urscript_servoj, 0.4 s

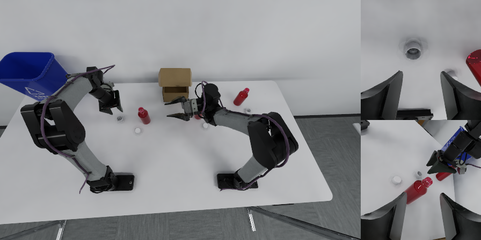R joints 29 104 56 49 -76 -37, 300 36 220, -26 97 1, 77 20 61, 51. L joints 8 114 91 -59 6 -4, 373 344 87, 15 -9 -98, 21 -97 12, 58. Camera -1 1 728, 44 -3 -90, -1 -100 3
servoj([0.5006, 1.8214, 0.9811, 0.8522, -1.3333, -0.6453]) # right
rq_move(106) # right
servoj([0.1483, 1.9877, 1.5841, -1.0298, 0.1124, -0.0754]) # left
rq_move(86) # left

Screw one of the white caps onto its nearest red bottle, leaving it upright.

servoj([0.4703, 1.8710, 1.0282, 0.8667, -1.4579, -0.7519]) # right
rq_move(108) # right
servoj([0.1113, 2.0827, 1.6765, -1.1497, 0.0161, -0.0473]) # left
rq_move(84) # left
